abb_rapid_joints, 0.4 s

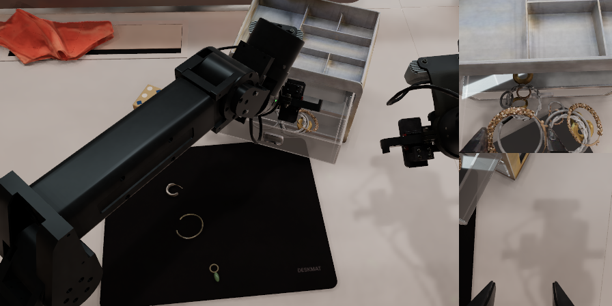R joints 3 86 82 -57 -1 -3, 363 -281 191, 45 4 -89, 11 -99 1, 38. L joints -40 139 137 -44 -16 -15, 498 -82 149, 65 -24 -72, -34 -94 0, 42. Camera 0 -13 713, 56 -1 -83, -2 -100 -1
T_ROB_R: MoveAbsJ [3.4,85.9,81.7,-57.5,-0.6,-3.4], vmax, fine, tool0;
T_ROB_R: g_MoveTo 37.6;
T_ROB_L: MoveAbsJ [-40.0,139.0,136.6,-44.3,-16.1,-15.3], vmax, fine, tool0;
T_ROB_L: g_MoveTo 42.5;

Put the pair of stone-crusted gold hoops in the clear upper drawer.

T_ROB_R: MoveAbsJ [3.3,72.6,65.5,-52.8,-3.7,-7.3], vmax, fine, tool0;
T_ROB_R: g_MoveTo 37.1;
T_ROB_L: MoveAbsJ [-38.9,148.3,147.1,-44.3,-15.2,-14.0], vmax, fine, tool0;
T_ROB_L: g_MoveTo 38.4;
